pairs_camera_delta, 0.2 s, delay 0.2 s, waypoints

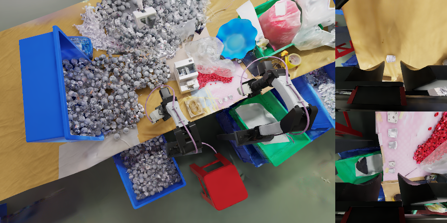R 505 -131 1050, -31 25 92, -39 -91 11, 50. L 6 -6 1097, -20 27 94, -58 -81 11, 50. Camera 1117, 0 -16 -99

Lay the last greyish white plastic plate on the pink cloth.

R: position x=-1 y=+0 z=+0 rotation rx=+0.1 ry=+0.3 rz=+0.4 grip=+1 | L: position x=+3 y=+1 z=-2 rotation rx=+0.0 ry=-0.6 rz=+0.8 grip=+1
